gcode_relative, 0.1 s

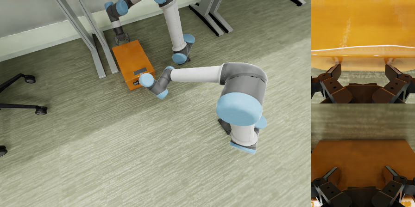R 505 -667 115, 1 52 -86, -100 1 -1, 85. L 508 -251 106, 0 -57 -82, -100 0 0, 85. Camera 596 204 797, -14 -29 -94, -90 44 0

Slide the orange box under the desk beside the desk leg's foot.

T1 G91 G1 X0.0 Y-5.8 Z-0.4 A0.0 B0.0 C0.0 S84.9
T2 G91 G1 X-0.1 Y-5.9 Z0.0 A0.0 B0.0 C0.0 S84.9
